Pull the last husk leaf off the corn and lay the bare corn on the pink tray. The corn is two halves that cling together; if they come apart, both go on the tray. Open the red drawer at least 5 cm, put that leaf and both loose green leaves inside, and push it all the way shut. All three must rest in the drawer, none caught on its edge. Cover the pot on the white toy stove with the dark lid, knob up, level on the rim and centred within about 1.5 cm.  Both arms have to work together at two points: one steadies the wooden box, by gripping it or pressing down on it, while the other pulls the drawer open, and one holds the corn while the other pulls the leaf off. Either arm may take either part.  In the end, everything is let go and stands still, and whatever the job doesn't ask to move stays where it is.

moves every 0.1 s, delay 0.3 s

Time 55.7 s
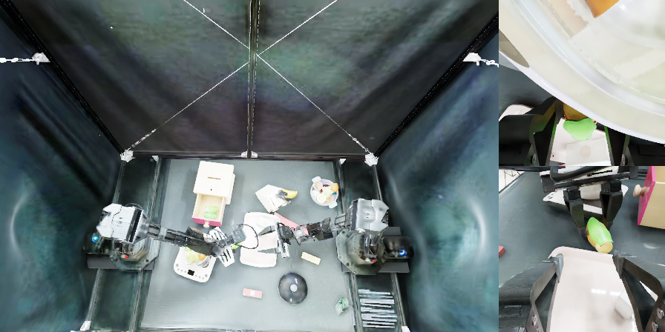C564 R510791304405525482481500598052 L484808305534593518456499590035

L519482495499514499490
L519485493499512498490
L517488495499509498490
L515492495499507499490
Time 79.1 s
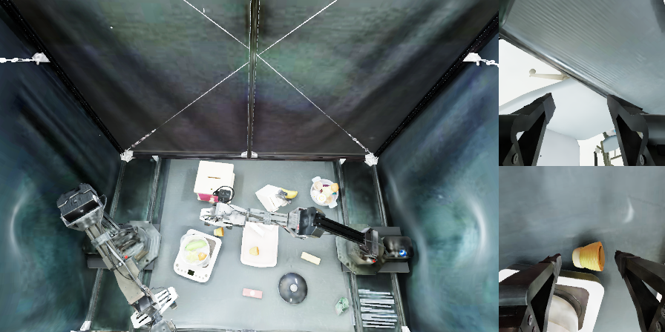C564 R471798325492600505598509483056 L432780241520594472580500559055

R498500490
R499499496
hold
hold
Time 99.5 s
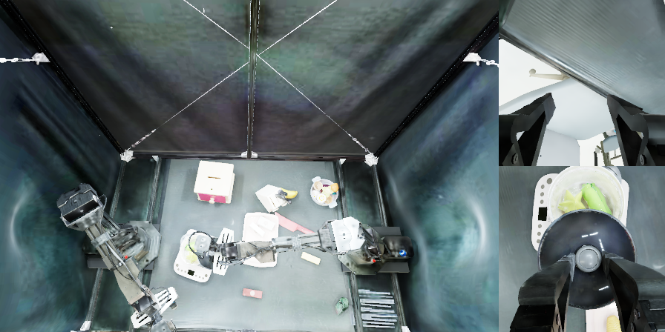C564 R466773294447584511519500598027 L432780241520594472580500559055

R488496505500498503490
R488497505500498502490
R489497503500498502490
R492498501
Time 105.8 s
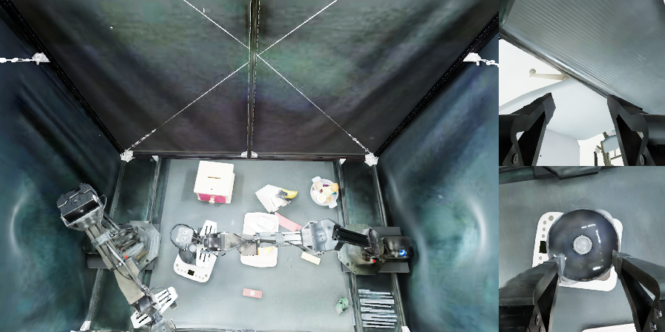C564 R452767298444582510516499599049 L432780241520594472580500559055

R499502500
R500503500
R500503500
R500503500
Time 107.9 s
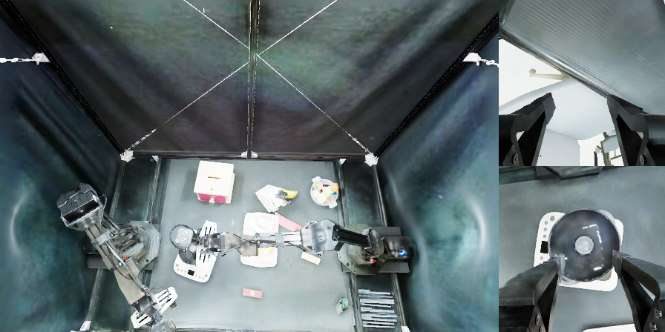C564 R452767298444582510516499599049 L432780241520594472580500559055

hold
hold
hold
hold
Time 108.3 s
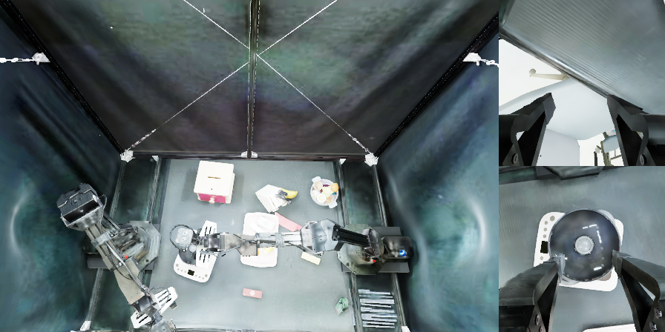C564 R452767298444582510516499599049 L432780241520594472580500559055

done
